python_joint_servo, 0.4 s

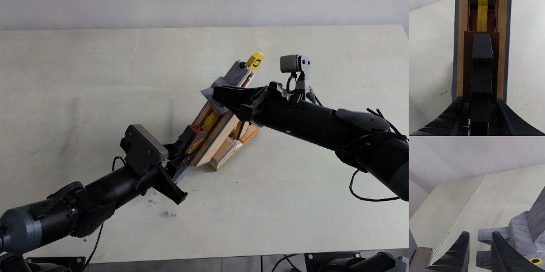R joints 21 75 -41 -75 -40 105, 287 -50 299, 49 84 -21, 54 -49 -68, 18. L joints -51 80 -24 -11 -20 7, 233 37 163, 61 -62 -49, -71 -70 0, 27. Camera 4 0 717, 44 -3 -90, -2 -100 2
right.servo_j([0.363, 1.305, -0.715, -1.301, -0.699, 1.832])
right.gripper.move(0.018)
left.servo_j([-0.889, 1.390, -0.423, -0.199, -0.346, 0.114])
left.gripper.move(0.027)

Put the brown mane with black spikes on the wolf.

right.servo_j([0.363, 1.305, -0.715, -1.302, -0.699, 1.832])
right.gripper.move(0.017)
left.servo_j([-0.883, 1.444, -0.423, -0.159, -0.401, 0.072])
left.gripper.move(0.000)
